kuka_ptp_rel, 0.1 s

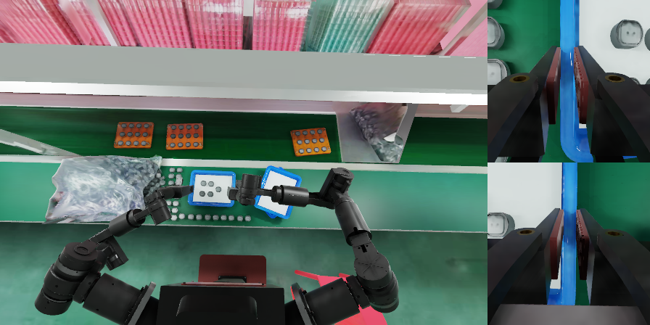R joints -34 80 39 -97 34 93 89, 419 -10 31, 38 15 -91, -3 -98 -18, 11. L joints 62 90 -59 -113 -10 102 -65, 424 201 30, 38 -17 -91, -2 -98 18, 11. Camera 47 -41 1286, 38 -1 -93, 2 -100 2

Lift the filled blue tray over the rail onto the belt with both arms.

R: PTP_REL {A1 0.64, A2 -0.15, A3 0.41, A4 -0.55, A5 0.58, A6 0.95, A7 0.07}
R: GRIP(0.9)
L: PTP_REL {A1 -1.08, A2 0.10, A3 -0.40, A4 -0.68, A5 -0.59, A6 1.63, A7 -0.14}
L: GRIP(1.2)
